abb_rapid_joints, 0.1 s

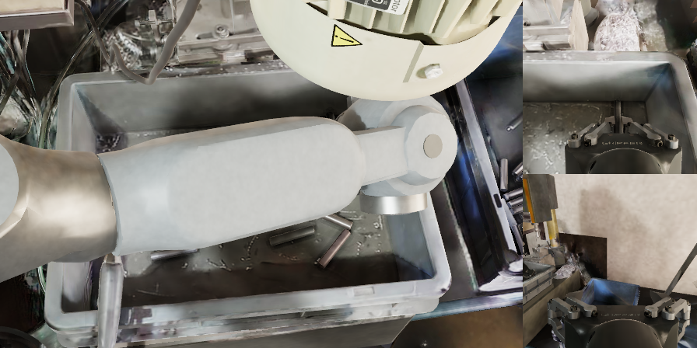R joints -131 51 121 121 65 -34 -55, 304 -452 290, 88 38 -28, 39 -92 0, 102. L joints 149 56 -97 -102 -147 4 -65, 586 93 24, 56 4 -83, 8 -100 0, 10. Camera 159 194 730, 46 -1 -89, -2 -100 0
T_ROB_R: MoveAbsJ [-131.1,50.5,120.7,120.6,65.1,-34.4,-55.0], vmax, fine, tool0;
T_ROB_R: g_MoveTo 101.8;
T_ROB_L: MoveAbsJ [149.4,55.8,-97.2,-101.5,-146.5,3.7,-64.9], vmax, fine, tool0;
T_ROB_L: g_MoveTo 10.4;

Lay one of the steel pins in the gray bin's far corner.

T_ROB_L: MoveAbsJ [150.1,55.9,-97.3,-100.7,-146.0,3.7,-64.6], vmax, fine, tool0;
T_ROB_L: g_MoveTo 0.0;
